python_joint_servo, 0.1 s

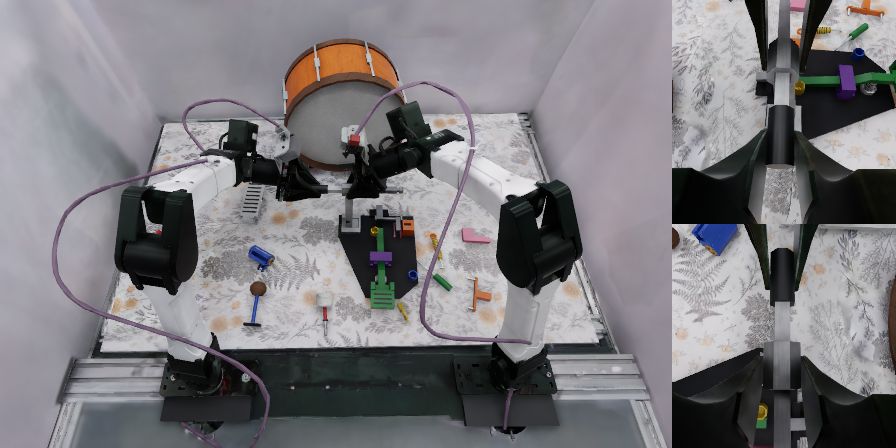R joints 26 113 90 -29 -50 -43, 382 5 158, 3 86 -51, 100 -4 0, 28. L joints -10 111 77 -23 74 51, 384 82 153, -1 -97 -23, -100 0 5, 21. Camera -126 23 853, 51 2 -86, 0 -100 -2
right.servo_j([0.449, 1.964, 1.578, -0.505, -0.870, -0.754])
right.gripper.move(0.028)
left.servo_j([-0.176, 1.929, 1.352, -0.400, 1.292, 0.892])
left.gripper.move(0.021)

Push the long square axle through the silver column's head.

right.servo_j([0.460, 1.971, 1.583, -0.503, -0.878, -0.754])
right.gripper.move(0.000)
left.servo_j([-0.184, 1.931, 1.370, -0.450, 1.278, 0.947])
left.gripper.move(0.033)
